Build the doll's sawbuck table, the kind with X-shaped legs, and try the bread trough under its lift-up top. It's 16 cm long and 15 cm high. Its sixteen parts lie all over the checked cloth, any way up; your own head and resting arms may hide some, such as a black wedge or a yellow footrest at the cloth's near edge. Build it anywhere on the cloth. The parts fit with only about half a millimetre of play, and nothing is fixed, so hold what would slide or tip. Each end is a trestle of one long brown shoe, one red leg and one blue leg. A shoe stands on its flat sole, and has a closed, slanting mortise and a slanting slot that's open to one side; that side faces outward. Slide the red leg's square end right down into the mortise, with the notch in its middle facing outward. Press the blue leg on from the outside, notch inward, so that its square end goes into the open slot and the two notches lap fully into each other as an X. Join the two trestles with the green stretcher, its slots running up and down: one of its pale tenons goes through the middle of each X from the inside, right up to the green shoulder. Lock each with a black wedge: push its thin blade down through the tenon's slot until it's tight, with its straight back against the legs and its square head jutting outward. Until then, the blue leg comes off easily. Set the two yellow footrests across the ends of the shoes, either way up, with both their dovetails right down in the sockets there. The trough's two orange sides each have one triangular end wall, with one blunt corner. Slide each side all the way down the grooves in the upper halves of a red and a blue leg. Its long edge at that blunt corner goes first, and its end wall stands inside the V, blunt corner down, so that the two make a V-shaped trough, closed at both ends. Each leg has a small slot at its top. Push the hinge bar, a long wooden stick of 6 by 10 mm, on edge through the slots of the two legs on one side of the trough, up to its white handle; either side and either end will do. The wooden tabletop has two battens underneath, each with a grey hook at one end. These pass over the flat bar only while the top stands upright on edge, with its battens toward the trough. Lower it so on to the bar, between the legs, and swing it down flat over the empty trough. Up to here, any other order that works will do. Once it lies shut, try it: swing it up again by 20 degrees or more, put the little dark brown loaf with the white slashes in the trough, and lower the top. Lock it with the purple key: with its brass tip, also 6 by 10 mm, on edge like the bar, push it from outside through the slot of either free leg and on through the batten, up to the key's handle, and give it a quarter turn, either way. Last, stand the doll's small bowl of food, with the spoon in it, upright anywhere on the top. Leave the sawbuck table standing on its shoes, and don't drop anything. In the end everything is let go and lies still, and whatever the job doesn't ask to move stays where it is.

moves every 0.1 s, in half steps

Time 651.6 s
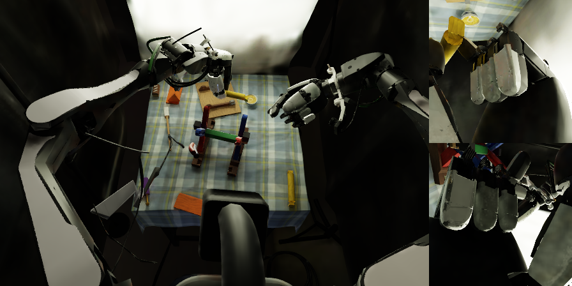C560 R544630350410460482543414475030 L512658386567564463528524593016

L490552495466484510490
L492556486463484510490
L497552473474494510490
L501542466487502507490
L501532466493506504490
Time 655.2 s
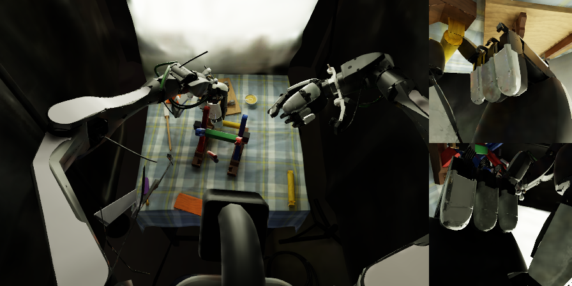C560 R544630350410460482543414475030 L510679374564559451525544586016

L501510501500502500490
L503514500
L501516499
L500512500
L500510500
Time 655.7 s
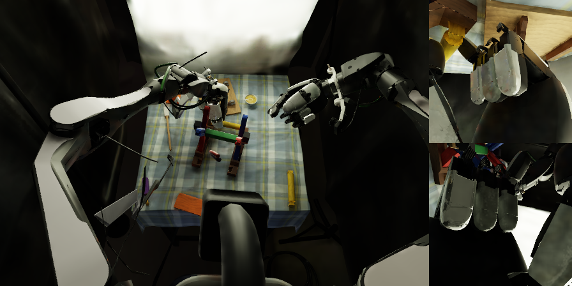C560 R544630350410460482543414475030 L511680374565558451526544586016

L500510500
L500510500
L500510500
L500510500
L500510500
L500510500
L500510500
L500510500
L500510500
L500510500
L499510499
R521510502496506496506 L500506500501502501522
R542520504492512491506 L501504499500500500522
R543528496480518491505 L501504499500500500516
R536530486471522492500 L501502499500500500511
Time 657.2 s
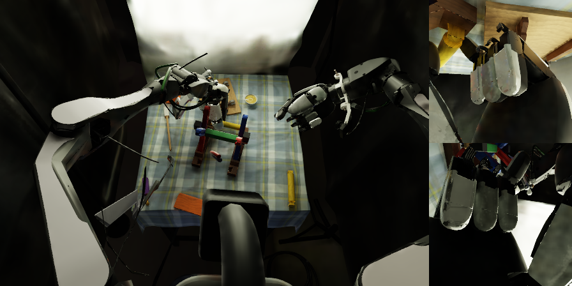C560 R548632350408462490539411478031 L511680374565558451526544586025

R525530477466520496500 L500500500500500500508
R515528475465520497500 L499500499500500500506
R513528476463520496500 L499500499500500500506
R512526475463518496500 L500500500500500500505
R512524478466520496500 L499500501499500501505
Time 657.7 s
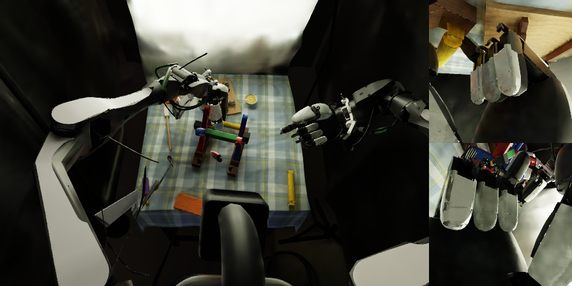C560 R551638345408465518536407500031 L511680374565558451526544586028

R511522479466520496500 L499500501499500501505
R509522478465520497500 L500500500500500500505
R509520478465520497500 L500500500500500500505
R509520478465520495500 L499500499500500500505
R508518479466520496500
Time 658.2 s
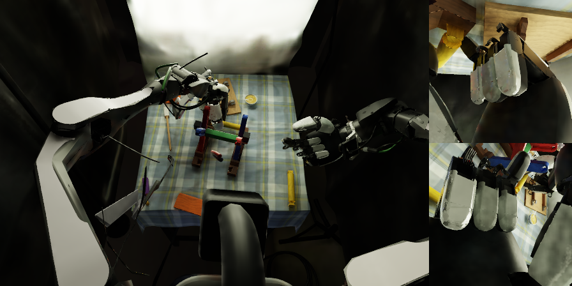C560 R553643341414477546537410524031 L511680374565558451526544586029

R508516479466522496500
R508518479466522496500
R506518478466520496500
R506516480465522497500
R505514482468522498500
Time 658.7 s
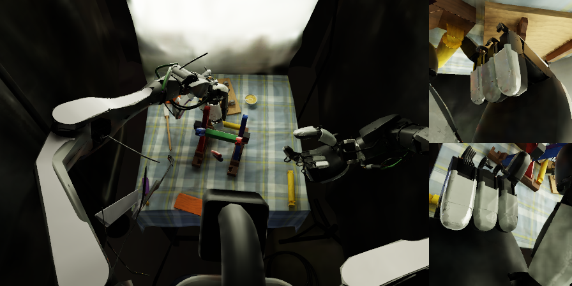C560 R554646338424493564541418540031 L511680374565558451526544586029

R505516479468522498500
R505516479468522498500
R505516479466522496500
R503514480466522496500
R503512483468524498500
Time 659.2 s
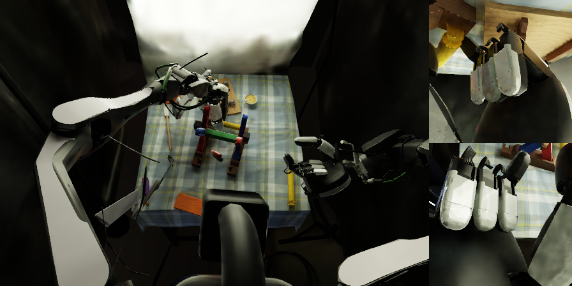C560 R554650334440517578551433554031 L511680374565558451526544586029

R503512483469524499500
R503514480468524498500
R503514480468524498500
R502512482469524499500
R502512482469524499500
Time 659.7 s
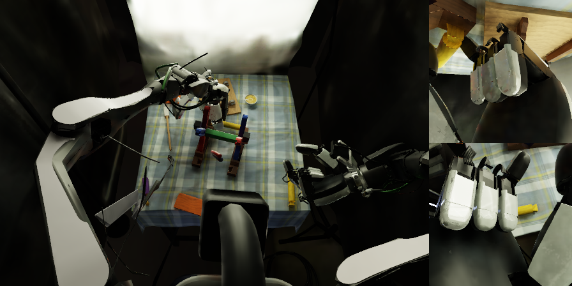C560 R555654331457540581563448558031 L511680374565558451526544586029

R502512482469524499500
R502514482469526499500
R503514483470526498500
R502514482470524500500
R501512483470524500500
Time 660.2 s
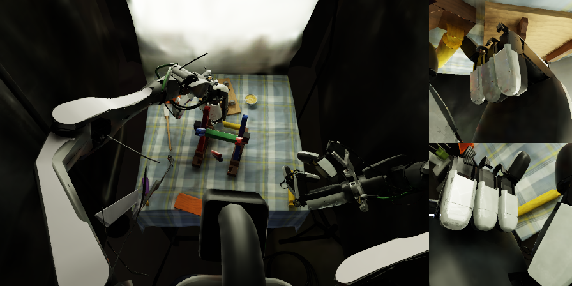C560 R556657328475561575576464554031 L511680374565558451526544586029

R502514482470526500500
R501512483472526502500
R502514482469526502500
R502514482472526502500
R502514482472526502500
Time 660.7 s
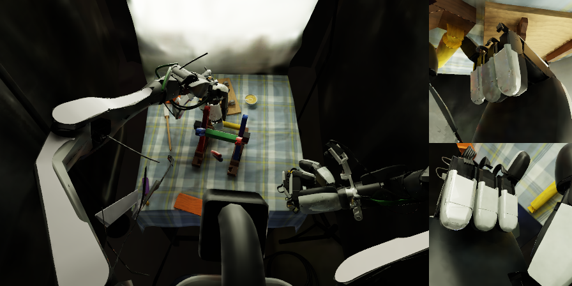C560 R557661325490579561588479542031 L511680374565558451526544586029

R501518480470526503500
R501516483472526502500
R502518482470526503500
R502516482473526503500
R502518479472528505500
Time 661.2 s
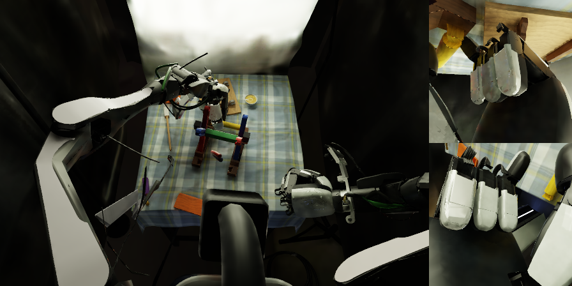C560 R558665322499591542596489526031 L511680374565558451526544586029

R501520477472526505500
R499522476470526506500
R499524476470526506500
R501524477472524505500
R498516483481514504500
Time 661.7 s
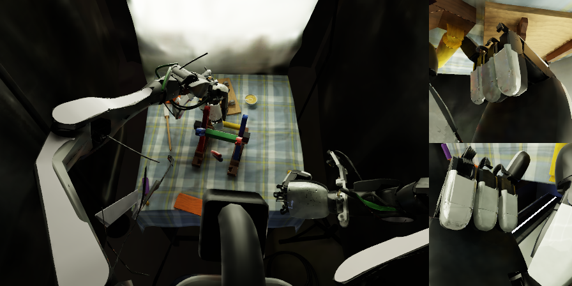C560 R559671318502599517600497503031 L511680374565558451526544586029

R498512486486512502500
R500514486484514504500
R500516486486512502500
R499514487489510502500
R499514490490506501500
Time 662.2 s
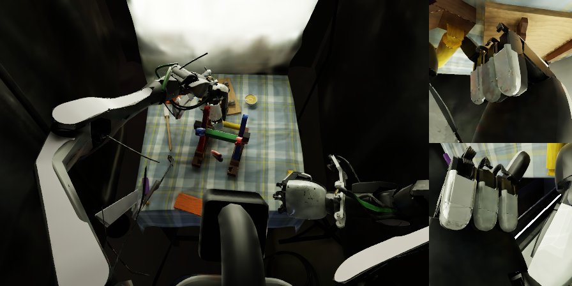C560 R560674316501600506600499493031 L511680374565558451526544586029

R500514492490504501500
R504514496493504501500
R503510500
R501506499
hold
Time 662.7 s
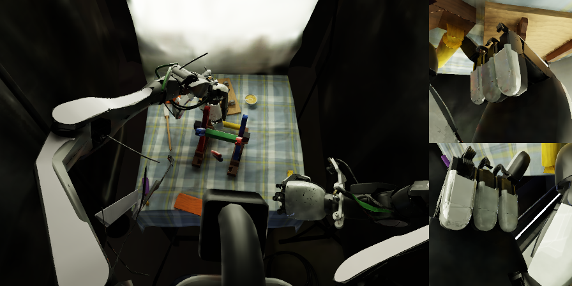C560 R560676315501600502600500492031 L511680374565558451526544586029

hold
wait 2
R500510500
R497518500500502500500
R496520498
R493520496499502501500
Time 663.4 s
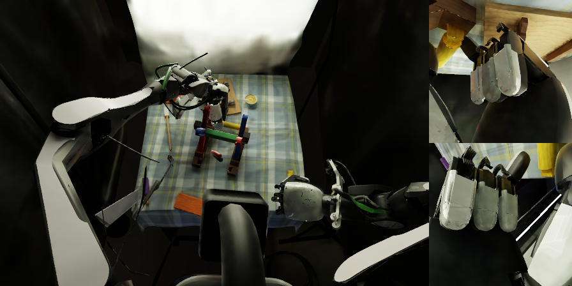C560 R559678315500600502599500490031 L511680374565558451526544586029

R496516496
R497516497
R497516497
R496516498499500501500
R497510497
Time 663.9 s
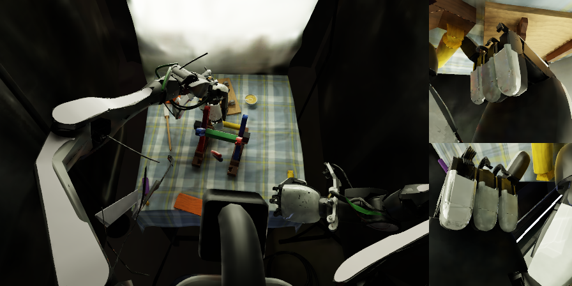C560 R559682314499600501599501489031 L511680374565558451526544586029

R499504499
hold
hold
hold
R500500500500500500467
R500500500500500500467
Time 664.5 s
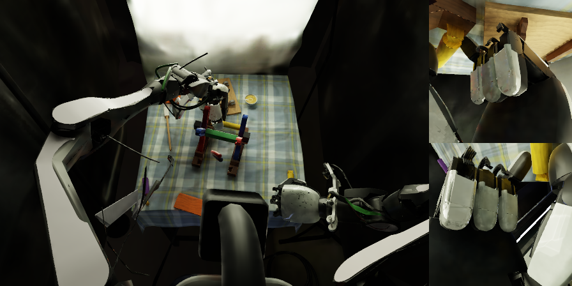C560 R559682314499600501599501489019 L511680374565558451526544586029

R500500500500500500481
R500500500500500500487
R500500500500500500487
R500500500500500500487
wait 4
R496476501 L502482517
R490452504501498501490 L502464534
R477434522510486505490 L505440558
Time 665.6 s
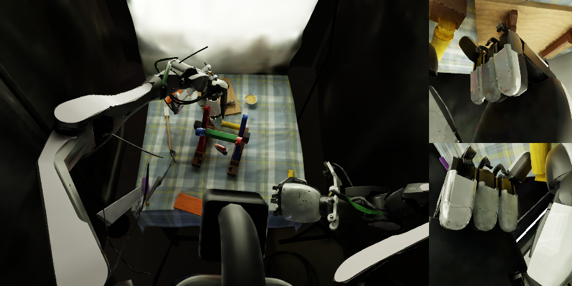C560 R557678314499600500600501491017 L510677378563559450526545586029

R463428540520474506490 L509424574
R463440546521474505490 L511422558506500497500
R468452541521476505490 L510426540514504498500
R473460536518478505490 L505434526516508502500
R468462536518476508490 L501444507517508503500
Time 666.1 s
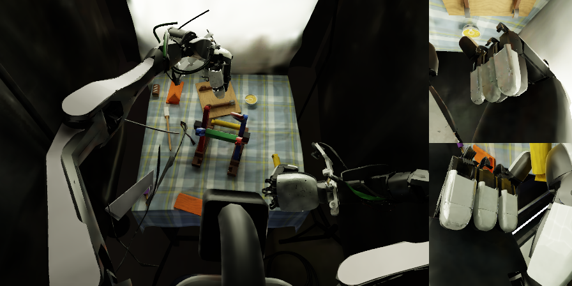C560 R549667320493599511599506515017 L512659390562564454529536589029

R461460537520470509490 L496450493517506503500
R456456538521468511490 L495452486518508502500
R455456540522468512490 L492452486520510503500
R458458537521470511490 L490446474524512505500
R459462533520470509490 L490438463528512504500
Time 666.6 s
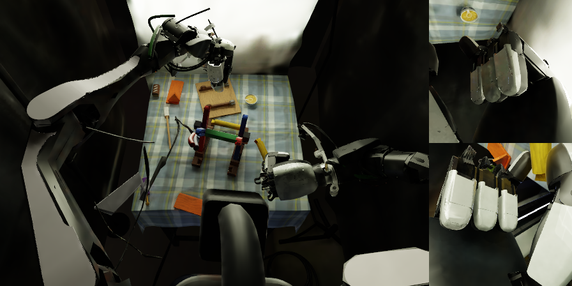C560 R540659327483596523591506542017 L511646385557572461534522592029

R469470526514478509490 L491452467523512504500
R468470524514478509490 L487454466524512505500
R464470526517472509490 L489448459530512505500
R468474522512478507490 L488462467523510504500
R467472523512478507490 L491458464524512505500
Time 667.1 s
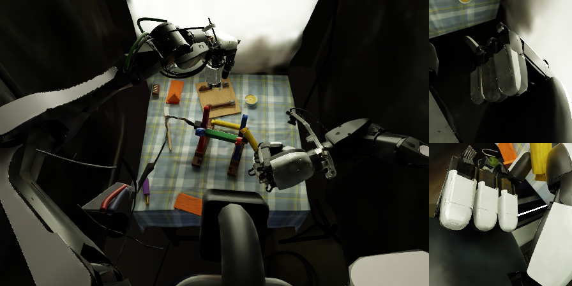C560 R534653332473592529580505560017 L509635377552581472542504590029

R461466526517472509490 L489452459530512505500
R468472522511480509490 L491464467523510504500
R464470523511478509490 L493462466523510504500
R458466526515472508490 L489452459528512504500
R465470522511478506490 L490462466521508502500
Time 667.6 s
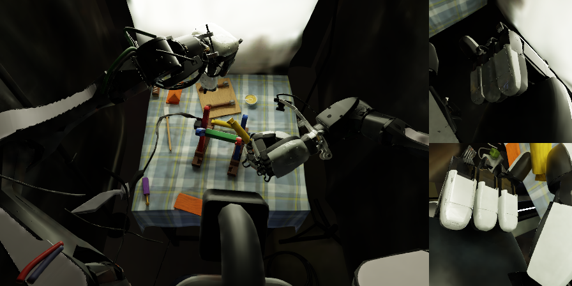C560 R527647337463587532566500575017 L508624368547587486550486585029

R460466524510478507490 L493460463523510504500
R452460528514472509490 L490450454530514505500
R454462530512476507490 L489440447532514505500
R461468523508484506490 L490440446531514504500
R473478512507490504490 L493458460521510502500
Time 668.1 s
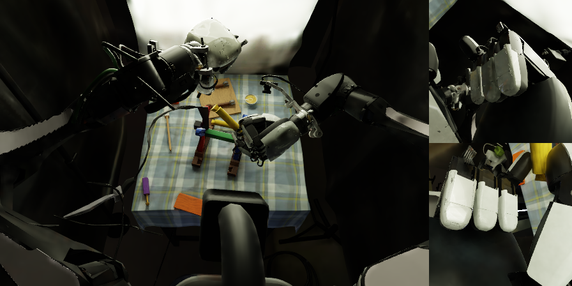C560 R519639343453582533553497585017 L506611358543590503560469573029

R486490505503494503490 L491460462520508501500
R494496503 L491452456524510502500
R499498501 L491450456521508502500
L496498457521510502500
L494544462524512502500
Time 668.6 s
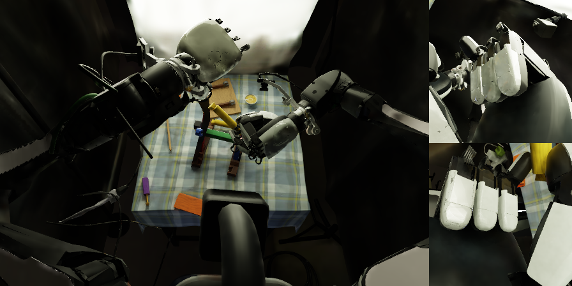C560 R518639343453582532552497585017 L505605349543589518566456561029

L491566476514508503500
L490556493507502504500
L493530501504500504500
L494524503504500504500
L500526500
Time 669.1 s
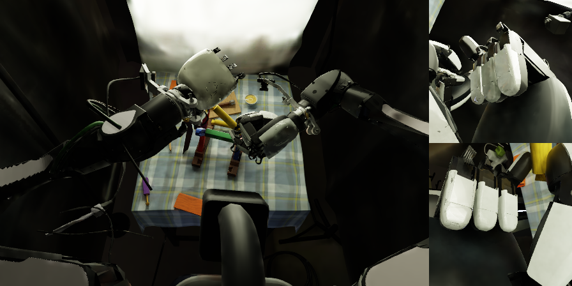C560 R518639343452582532552497586017 L504614347542588520567454558029

L497530500
L496520501
L499514501
L500514500
L500514500
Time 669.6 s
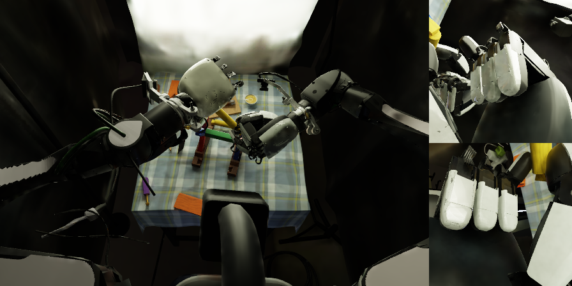C560 R518639343452582532552497586017 L504620347542589520567455558029

L499514501
L498514504
L497514506
L498508504
L497504503
